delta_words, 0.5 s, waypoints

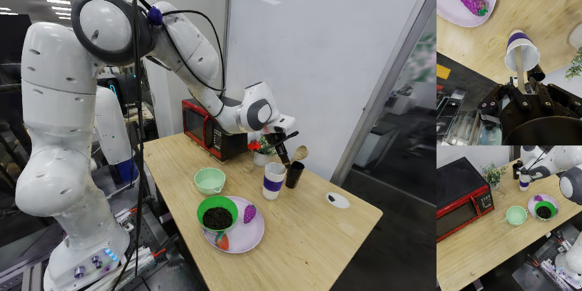R 284 408 559, 47 88 -7, 14 0 99, 48. Camera 606, 0 51 86, 100 0 0

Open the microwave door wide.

R left 2 up 2 away 2 tipaway 0 close 1
